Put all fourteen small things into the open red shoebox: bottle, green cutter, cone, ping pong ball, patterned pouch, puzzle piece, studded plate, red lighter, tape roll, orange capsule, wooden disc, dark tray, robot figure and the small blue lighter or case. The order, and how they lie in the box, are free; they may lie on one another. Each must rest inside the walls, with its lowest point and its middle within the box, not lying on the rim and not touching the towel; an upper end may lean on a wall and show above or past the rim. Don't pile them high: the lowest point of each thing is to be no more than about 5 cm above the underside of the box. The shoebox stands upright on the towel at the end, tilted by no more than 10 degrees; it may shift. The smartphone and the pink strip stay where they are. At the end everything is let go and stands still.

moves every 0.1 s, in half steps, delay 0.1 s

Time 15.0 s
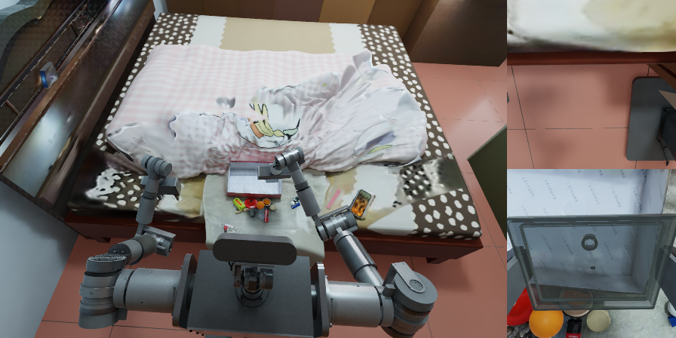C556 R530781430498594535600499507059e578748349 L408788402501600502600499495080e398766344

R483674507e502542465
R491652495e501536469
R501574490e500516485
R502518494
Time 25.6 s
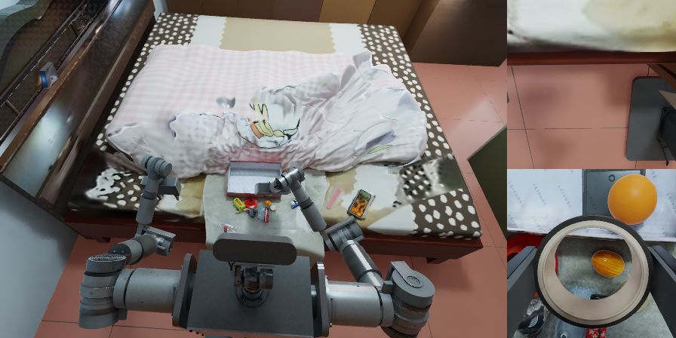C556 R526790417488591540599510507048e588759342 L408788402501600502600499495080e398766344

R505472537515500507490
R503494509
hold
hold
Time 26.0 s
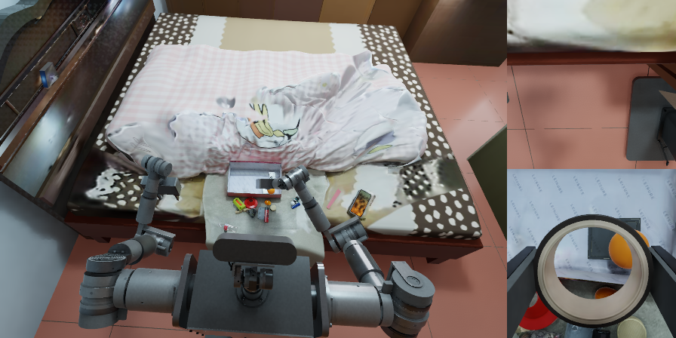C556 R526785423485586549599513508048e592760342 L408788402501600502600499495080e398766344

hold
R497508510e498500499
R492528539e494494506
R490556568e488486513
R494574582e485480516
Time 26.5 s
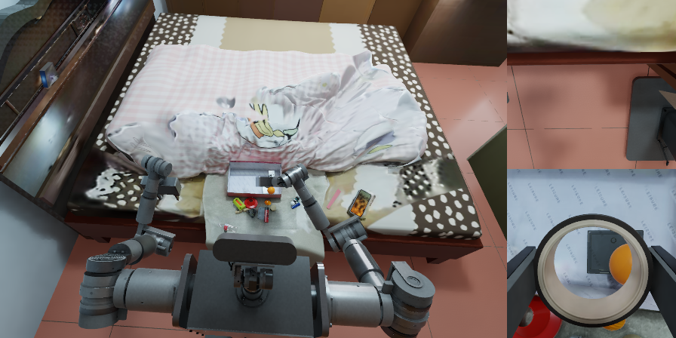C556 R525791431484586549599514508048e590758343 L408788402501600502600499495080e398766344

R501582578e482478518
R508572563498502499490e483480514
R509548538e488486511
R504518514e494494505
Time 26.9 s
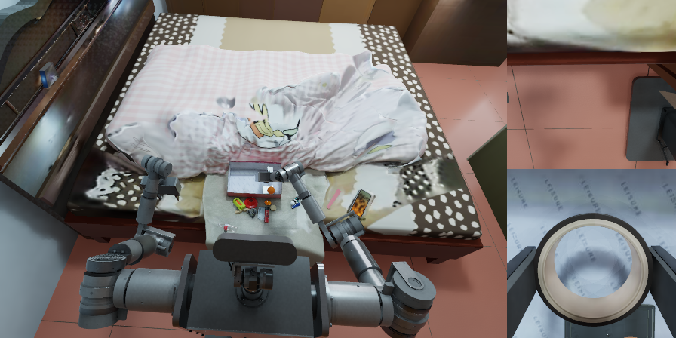C556 R526804444485586549599513507048e588755346 L408788402501600502600499495080e398766344

R499502504
hold
hold
hold
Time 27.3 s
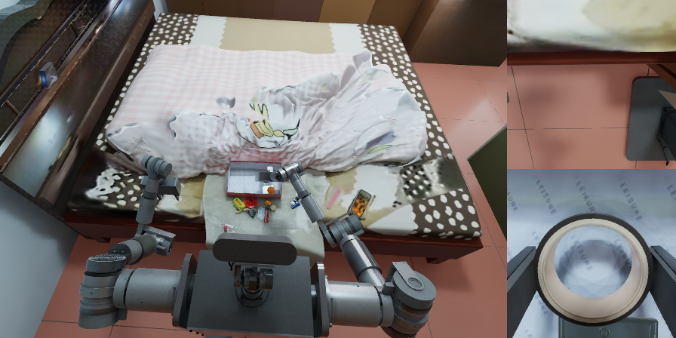C556 R526806445485586548599513507048e587754346 L408788402501600502600499495080e398766344

hold
R500512500
R502522501
R501518498500502500514
R499506498500502500510
R501484490
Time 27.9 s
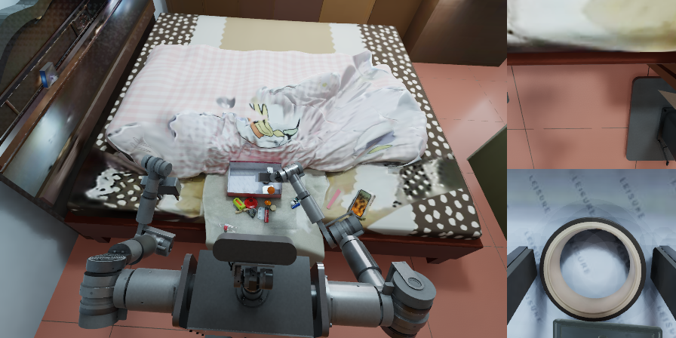C556 R526808445485586549599514507057e587755346 L408788402501600502600499495080e398766344

R506466481
R503452461485504493500
R504444447470510489500
R491438447468510488476
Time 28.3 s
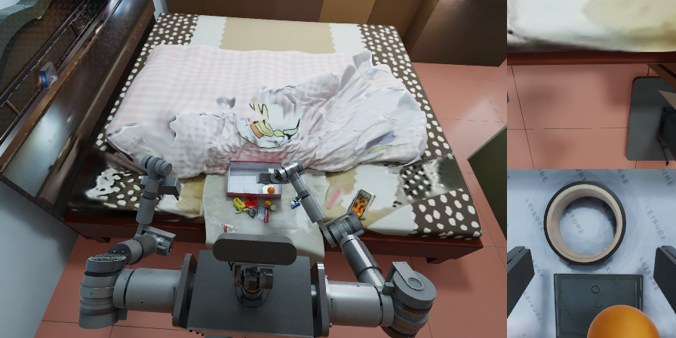C556 R528802438490591541599510503058e586753347 L408788402501600502600499495080e398766344

R487448446469510486476
R488468471483506493492
R491486495
hold
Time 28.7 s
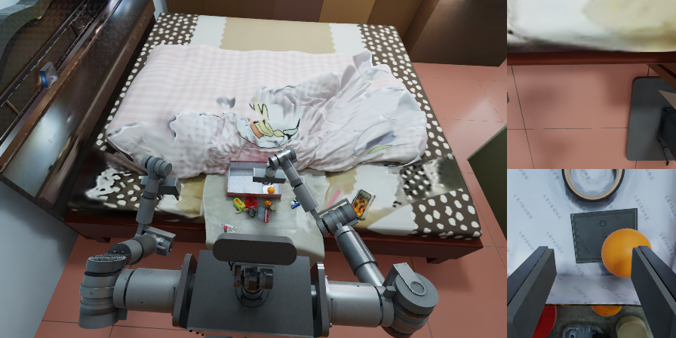C556 R526794429498597526600503497036e579743352 L408788402501600502600499495080e398766344

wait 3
R500506487e502508494
R498524451496500499500e507534477
R497546405492502498500e509560457
R499558372491502495500e513578437
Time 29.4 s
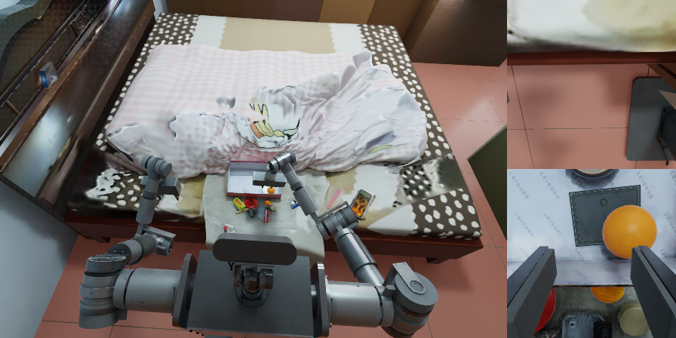C556 R526796422498597524600503496036e580748349 L408788402501600502600499495080e398766344

R501558360491500495500e513580429
R500546375492500498500e513566435
R501530415494500500500e510542455
R500514465e504518480
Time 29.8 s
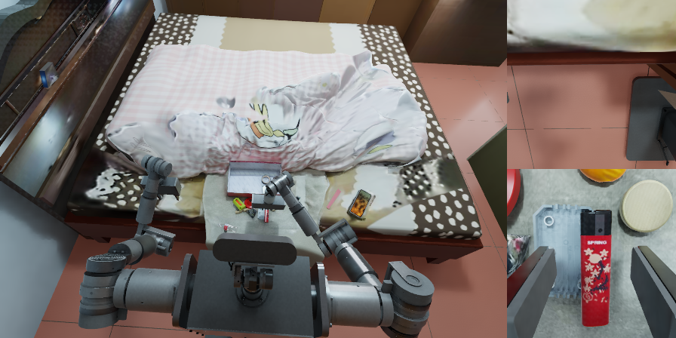C556 R526806397501598518600500495036e582761338 L408788402501600502600499495080e398766344

R500504492
hold
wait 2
R499512502
R499524504
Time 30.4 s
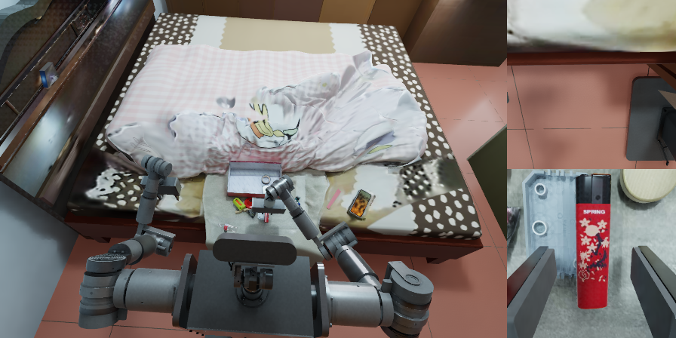C556 R526807395501598518600500495036e583763335 L408788402501600502600499495080e398766344

R499526502501502498500
R500526500
R500526500e511502503
R501516498498500499476e512498508
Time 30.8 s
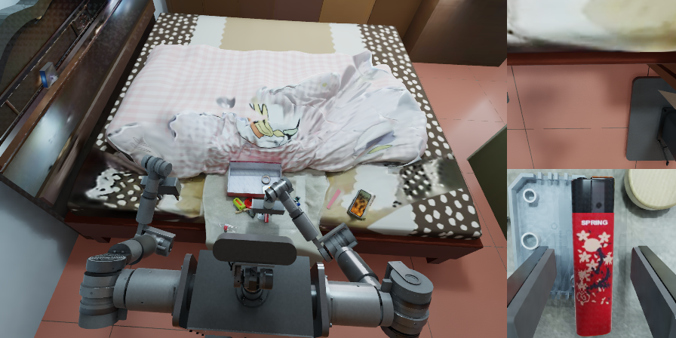C556 R526813395501598518600500493036e583764334 L408788402501600502600499495080e398766344

R506504502501500498476
R501498502500500500491
R500500500500500500492
R498476506500500500492
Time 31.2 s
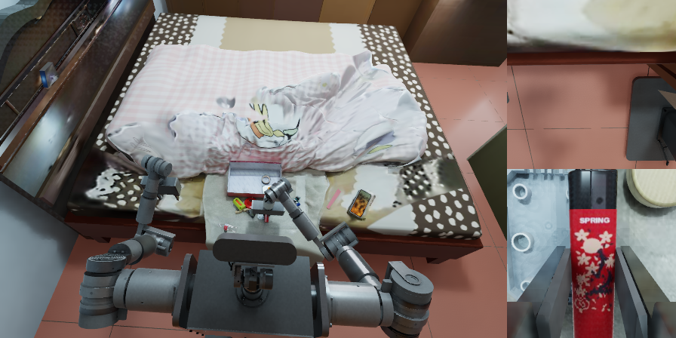C556 R526814395502598518600499493019e584764336 L408788402501600502600499495080e398766344

R497452510500500500492
R487434544511500505490e503468539
R478426573520498510490e504464541
R479426590524500509490
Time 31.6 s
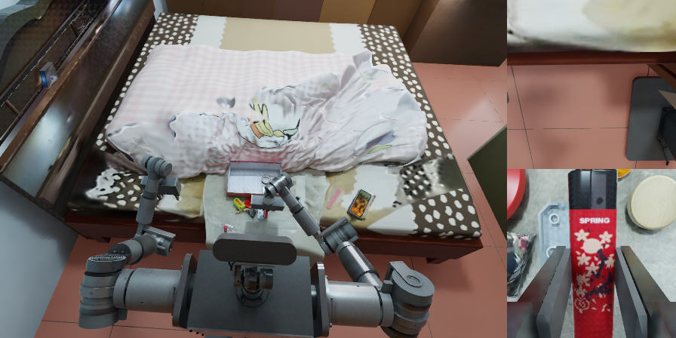C556 R524804401499598522600502494019e584760340 L408788402501600502600499495080e398766344

R477432589522500509490
R477434589522500511490
R477434591522500511490
R478440585522500509490
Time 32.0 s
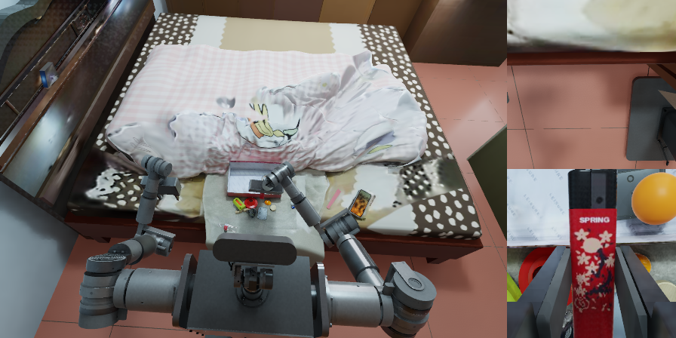C556 R519790420492592538599511495019e584753346 L408788402501600502600499495080e398766344

R478444579522500509490
R489468543513500506490
R499490510
hold
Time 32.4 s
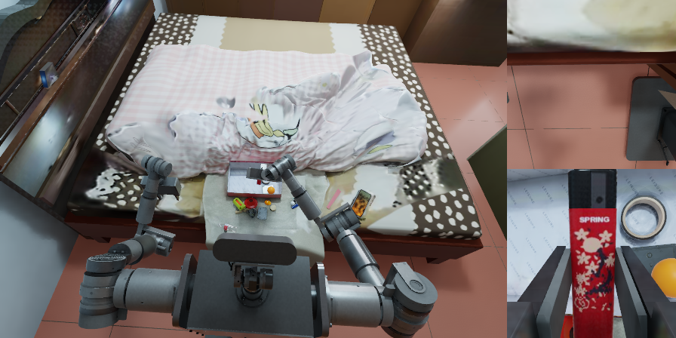C556 R516781432487586549599516496019e583749350 L408788402501600502600499495080e398766344

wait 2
R496530507e498508493
R494598521499502502490e498526479
R498652520e497538468
R504634507e497532470
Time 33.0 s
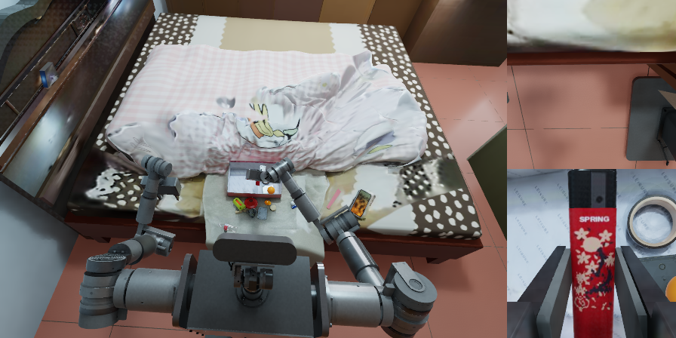C556 R515793436486586550598518496019e583751348 L408788402501600502600499495080e398766344

R505566497e498516485
R499516496
hold
hold
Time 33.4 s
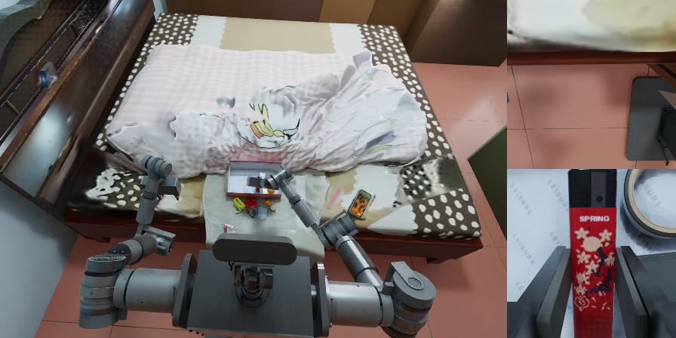C556 R516807436487587548598517495019e582755344 L408788402501600502600499495080e398766344

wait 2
R500510500
R500522500
R501516498498502499514
R501504498498500499510
R504474499
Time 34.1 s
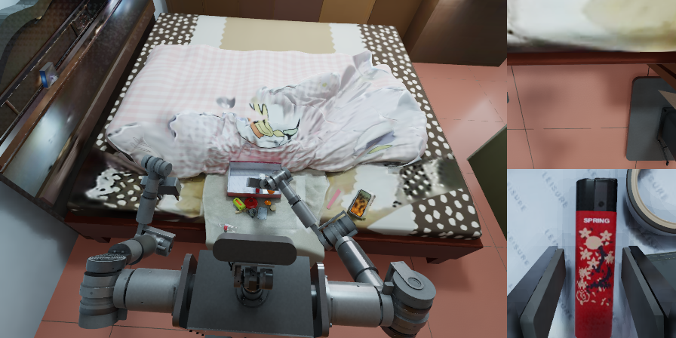C556 R515809436487587548598517495028e582755344 L408788402501600502600499495080e398766344

R511452499
R540436491487500496504
R568430481469500493500
R584424486465502491500
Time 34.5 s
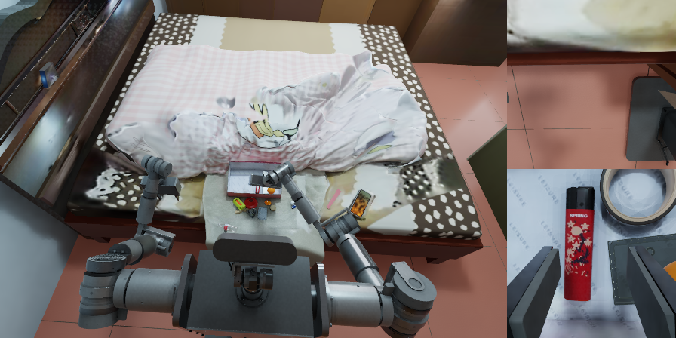C556 R521800433490591540599514494032e584752348 L408788402501600502600499495080e398766344

R588428487466502490500
R584436486466502490500
R577440486465502491500e499432539
R543462496481538501500e485464514
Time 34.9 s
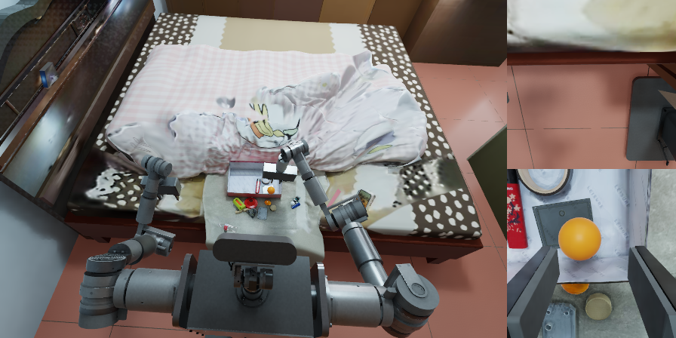C556 R539787428497599513600504491033e587739357 L408788402501600502600499495080e398766344

R508486502496576507500
R496500499498584508500
R496500499498584508500
R497500497498546506500
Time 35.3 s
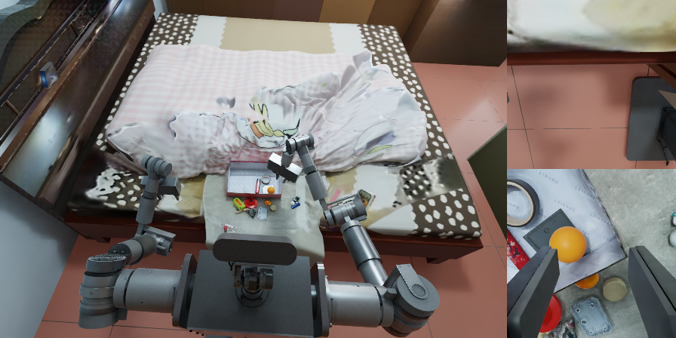C556 R543784428498600509580507441033e584736358 L408788402501600502600499495080e398766344

R497502497499508502500
hold
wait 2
R550550492494496498500e535532490
R651644464485486495500e598590461
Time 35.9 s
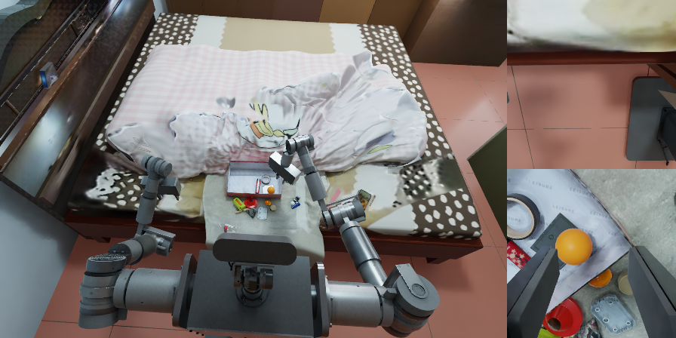C556 R544785427498600508573507432033e585738357 L408788402501600502600499495080e398766344

R681670446483488495500e615606445
R606600461489498495500e565560463
R529526488
hold
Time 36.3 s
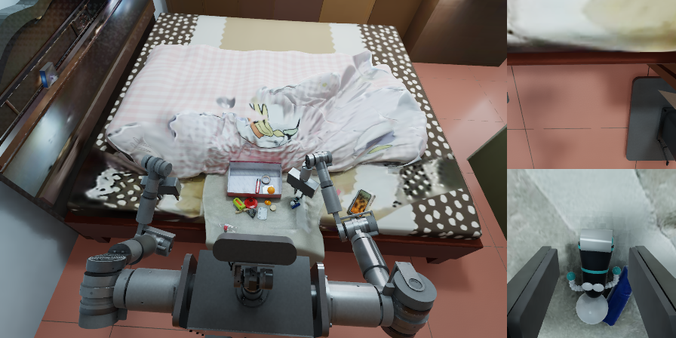C556 R568808421501600500578499437033e599752350 L408788402501600502600499495080e398766344

hold
hold
R501510498508504494500
R501518498516506488500
R499526496517506486500
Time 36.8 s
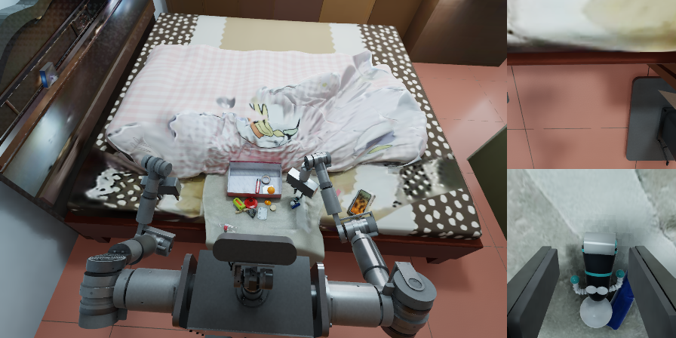C556 R568809421503600504576500435033e599753349 L408788402501600502600499495080e398766344

R501526496517506486500
R499526496509502492500
R499526496
R499514498500500500477
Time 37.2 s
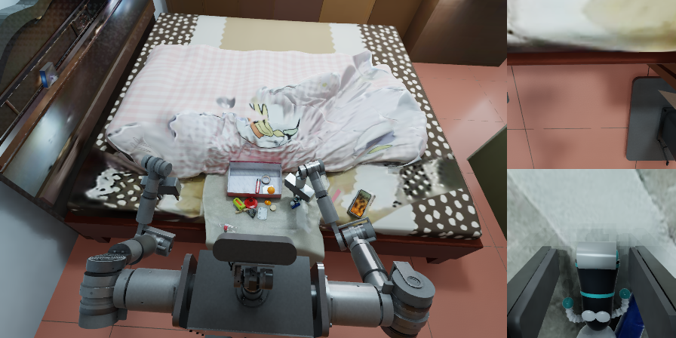C556 R568814421511599513574501433033e599758344 L408788402501600502600499495080e398766344

R498504499500500500477
R500500500500500500489
R500500500500500500489e489504495
R498478501500500500489e487496502
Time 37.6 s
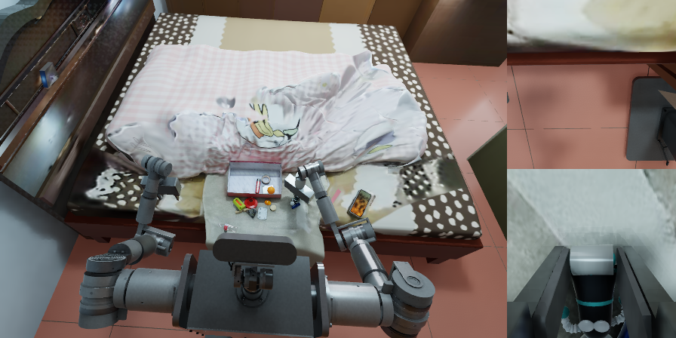C556 R568815421511599513574500433021e599759344 L408788402501600502600499495080e398766344

R491456502
R473440527513490506490
R451432544523478513490
R441436549524476516490
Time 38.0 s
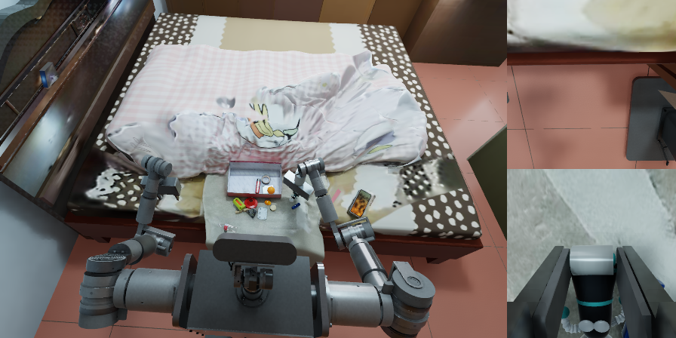C556 R564806423507598519578506437021e597758345 L408788402501600502600499495080e398766344

R441440551524476516490
R440442553524476516490
R440444553526478516490
R441446549526478516490e487502496
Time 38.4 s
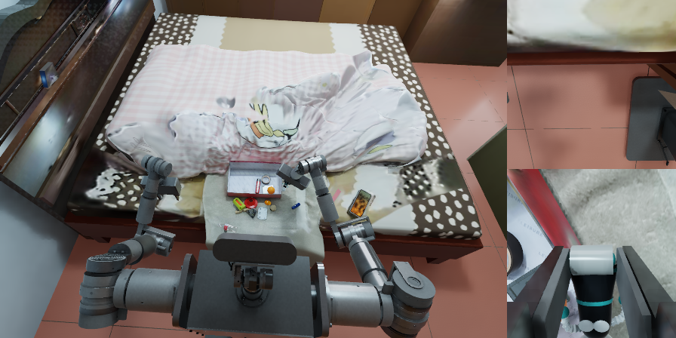C556 R551794434490593536586526456021e597757345 L408788402501600502600499495080e398766344

R447452544525476514490e487504494
R470474522522446488490
R496494505523418459490
R510498507515452471490
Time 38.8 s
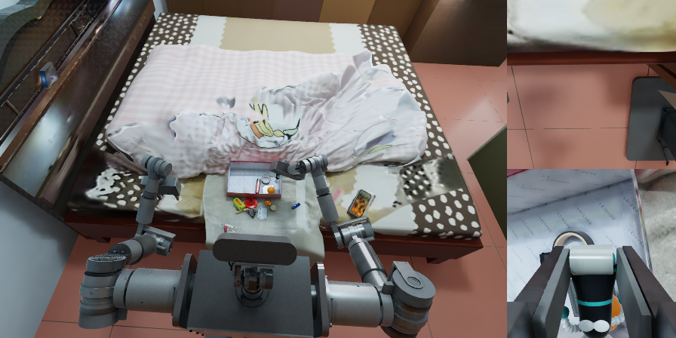C556 R540786441476586546595530494021e597757346 L408788402501600502600499495080e398766344

R510498507504492493490
R505500504
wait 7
R494508505501492496490
R487514509504486493490
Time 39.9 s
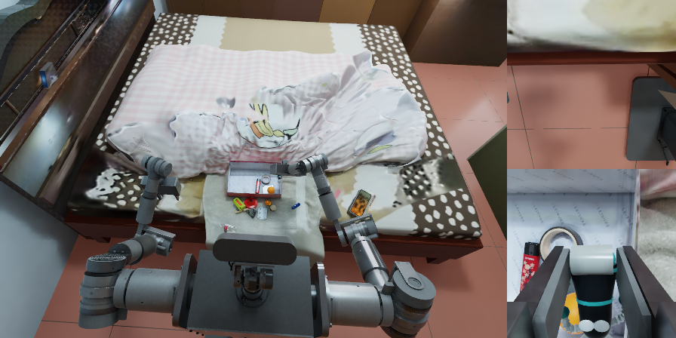C556 R541786442477586546597521508021e600755347 L408788402501600502600499495080e398766344

R488518513505486491490
R486520510505484491490
R486520510505484491490
R486520510503486490490e480500498
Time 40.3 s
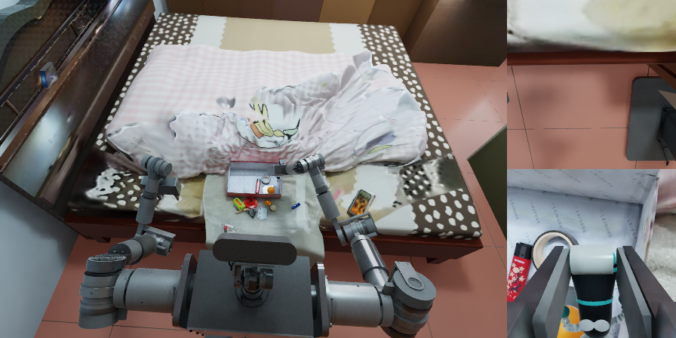C556 R539790444478585547597515519021e599755348 L408788402501600502600499495080e398766344

R487520509503486490490e478502496
R484522506504484495490
R491526503504484493490
R497528503503486490490
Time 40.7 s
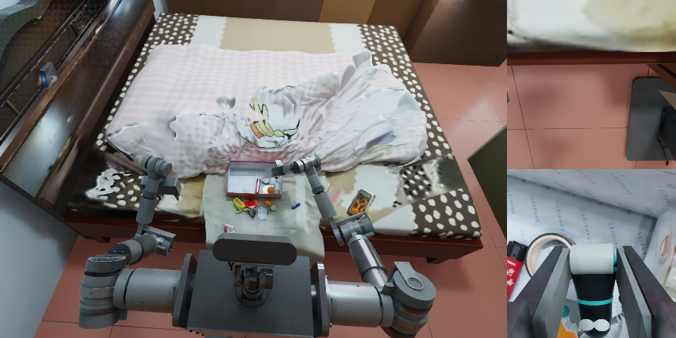C556 R536794446478585547595508531021e596755348 L408788402501600502600499495080e398766344

R498528501503486490490
R498526501504484493490
R498526499504484493490e493510489
R502530499503486490490e491510489
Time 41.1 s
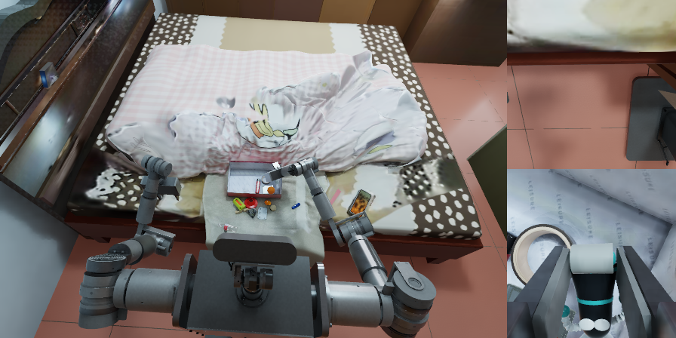C556 R535799447478585547591500543021e597755347 L408788402501600502600499495080e398766344

R499528498501492496490
R498528499
R501518498500500500514
R501506498498500499508
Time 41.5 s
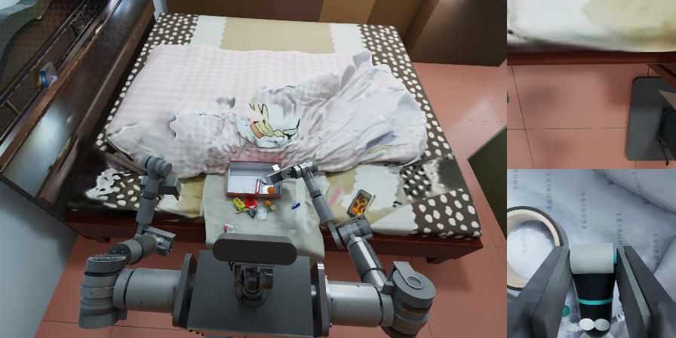C556 R536805447478585547588497547025e596757345 L408788402501600502600499495080e398766344

R499476496
R498452491
R498436464492488493513
R499430435483478487513e490476520
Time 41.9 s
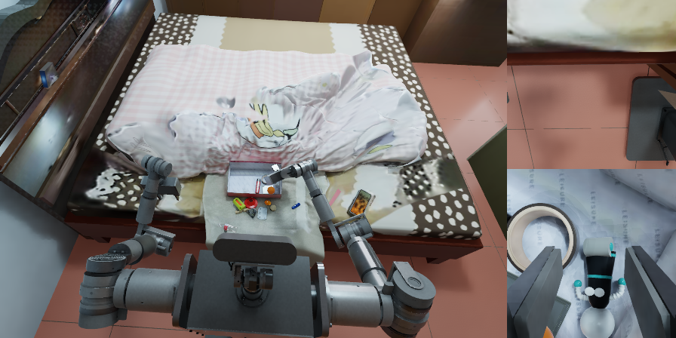C556 R535800443478587544587497549034e596756346 L408788402501600502600499495080e398766344

R499428427482474484508e483472522
R493434419479474485500
R496440424479474485500
R496442430479474485500
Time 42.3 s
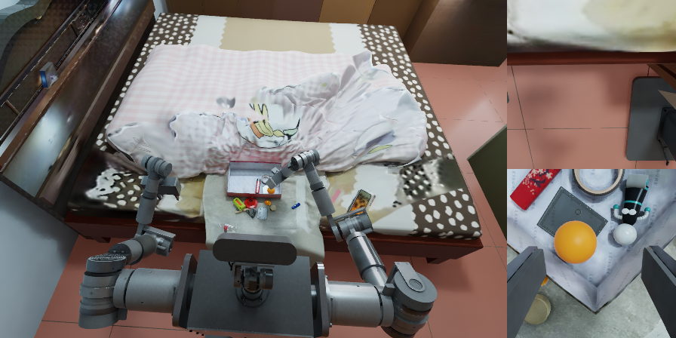C556 R536787426483595525576497564046e594750351 L408788402501600502600499495080e398766344

R496466463488486492500
R497488495
hold
hold
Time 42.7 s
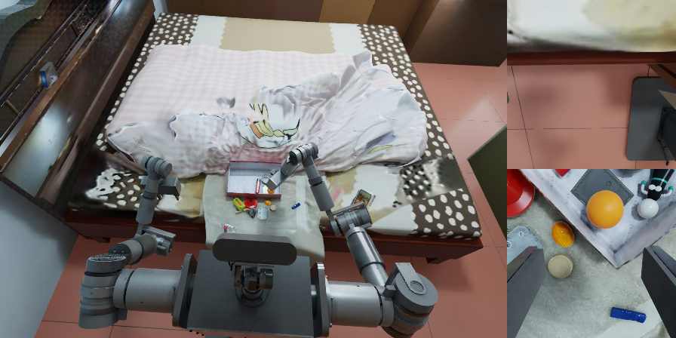C556 R535781419485597517570499571046e592747353 L408788402501600502600499495080e398766344

hold
R499554475499486498500e509532478
R498654418494462494500e526584435
R501680394490458493500e530594421
R503600434491480495500e516552455
R501526482
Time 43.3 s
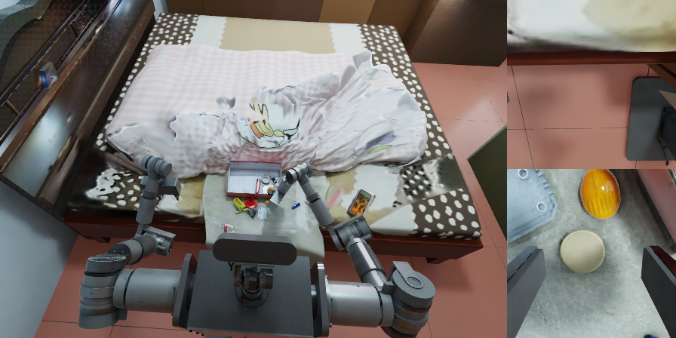C556 R535806406486599510552499585046e596758344 L408788402501600502600499495080e398766344

hold
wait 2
R500512500
R498522501
R498524499
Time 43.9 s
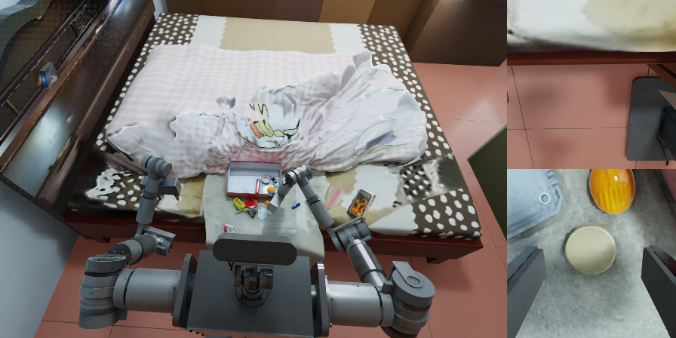C556 R534808405486598510552499585046e596760343 L408788402501600502600499495080e398766344

R501522498
R501524498
R501526498
R501526498
